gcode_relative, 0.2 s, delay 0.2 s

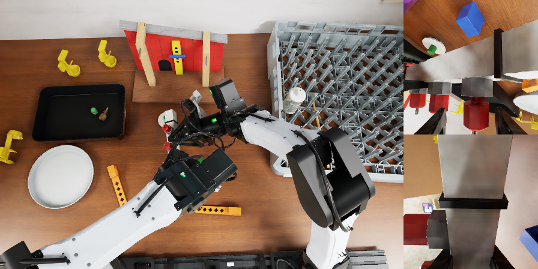R 326 91 104, -17 91 -38, 4 -38 -92, 24. L 250 103 144, 55 33 -77, -77 56 -32, 40. Camera 70 27 792, 36 -1 -93, -4 -100 0

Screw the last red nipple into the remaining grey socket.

T1 G91 G1 X0.0 Y0.0 Z0.0 A0.0 B0.0 C0.0 S11.9
T2 G91 G1 X0.6 Y0.6 Z1.7 A-6.4 B4.7 C-2.6 S40.4
